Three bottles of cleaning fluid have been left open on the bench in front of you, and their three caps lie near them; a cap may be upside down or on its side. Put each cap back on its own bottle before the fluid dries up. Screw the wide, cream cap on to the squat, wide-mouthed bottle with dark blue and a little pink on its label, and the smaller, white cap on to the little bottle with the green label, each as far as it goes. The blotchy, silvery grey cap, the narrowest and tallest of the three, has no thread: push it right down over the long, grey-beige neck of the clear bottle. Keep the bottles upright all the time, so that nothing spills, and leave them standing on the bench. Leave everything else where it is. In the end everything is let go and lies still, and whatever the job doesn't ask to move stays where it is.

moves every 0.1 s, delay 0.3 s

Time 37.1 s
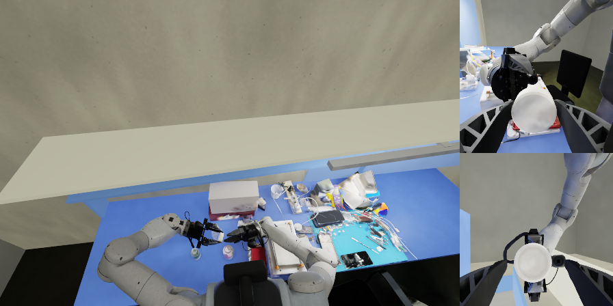C546 R482755340410472467528404504067e590747306 L477753340595525481483492402047e394682297

R505520493468513484508 L513532495498497531490e509474504
R508521492467514486508 L508525495498496535490e512469502
R509522494468515489500 L506517498500495536490
R509522494469516491500 L503515498500494537490
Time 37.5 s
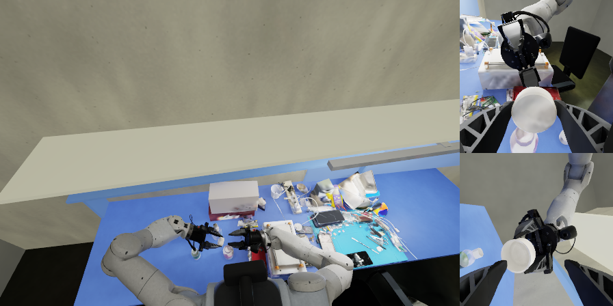C546 R486765342401488495509409541069e604738299 L476770340586548484489486402047e398680302

R510524493470518493500 L502516498501494537490
R510524491470519495500 L502519499502494537490
R509526488471521498500e506502479 L504524500503493533490e545501536
R508527486473521499500e502507478 L506528500504494530490e546516538
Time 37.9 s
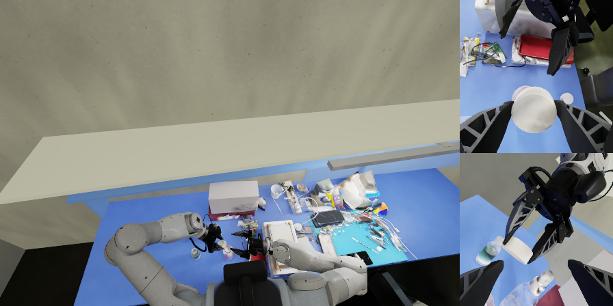C546 R489773342402504519511433573075e611731294 L477778340555583490506484401047e405667304

R506529484473522501500 L506526498502497518490
R505529484475523503500 L506521500501499507490
R500533483478522504500 L501512501500499503490
R497536484480520504500 L502504500
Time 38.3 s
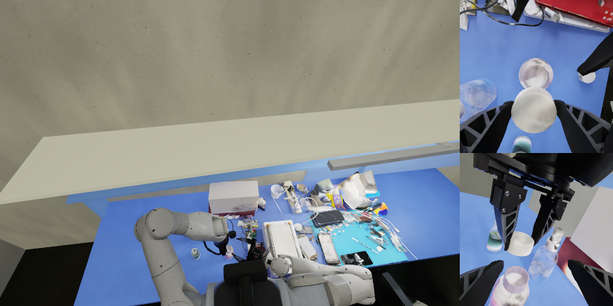C546 R493785339414522546539471587075e613733286 L477789340504600499522498403047e427665319

R493531492488511502500
R491524499496503500500 Le507495501
R496513503 Le507495500
R499505501
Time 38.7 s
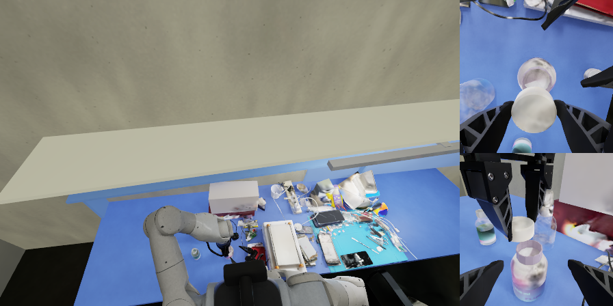C546 R493797334429533562565499576075e608741279 L478793340500600500523500403047e431668323

hold
hold
hold
R492511507
